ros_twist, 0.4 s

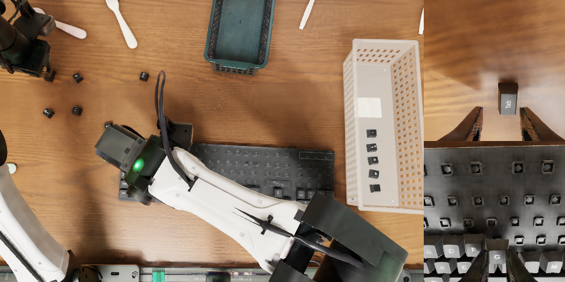R 203 86 43, 6 1 -100, -5 -100 -1, 14. L 432 389 34, 0 1 -100, -23 -97 -1, 31. Camera 133 3 719, 21 2 -98, 1 -100 -2

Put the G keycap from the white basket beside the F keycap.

right_twist: {linear: {x: 0.000, y: 0.000, z: 0.000}, angular: {x: 0.00, y: 0.00, z: 0.00}}
right_gripper: {position: 0.008}
left_twist: {linear: {x: 0.000, y: 0.000, z: 0.003}, angular: {x: 0.00, y: 0.00, z: 0.00}}
left_gripper: {position: 0.031}
